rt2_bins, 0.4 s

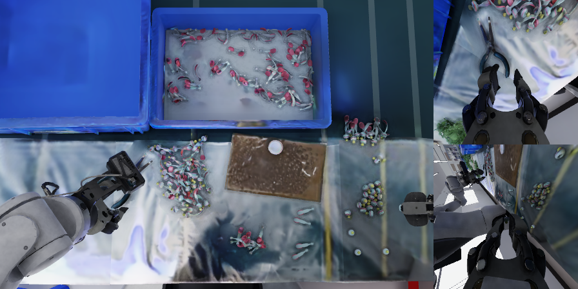R 249 -333 113, -1 87 -49, 0 -49 -87, 10. L 258 198 29, 21 -27 -94, -80 -60 -1, 29. Camera 236 2 898, 16 0 -99, 1 -100 0

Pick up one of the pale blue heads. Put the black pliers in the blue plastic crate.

0 128 128 128 128 128 128 255 128 128 119 128 128 128 191
